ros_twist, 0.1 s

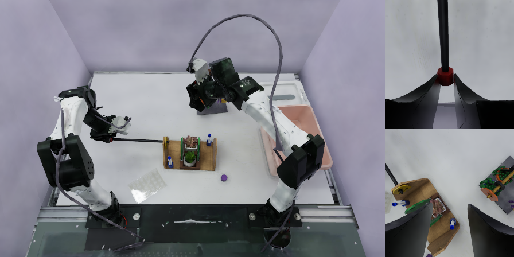R 365 -10 262, 46 64 -62, 79 -62 -5, 53. L 280 339 124, -2 -35 -94, -100 6 0, 22. Camera -174 6 948, 52 0 -86, 0 -100 0

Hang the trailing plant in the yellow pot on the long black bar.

right_twist: {linear: {x: 0.157, y: -0.200, z: -0.045}, angular: {x: -0.18, y: 0.11, z: -1.11}}
right_gripper: {position: 0.053}
left_twist: {linear: {x: 0.000, y: 0.000, z: 0.000}, angular: {x: 0.00, y: 0.00, z: 0.00}}
left_gripper: {position: 0.000}
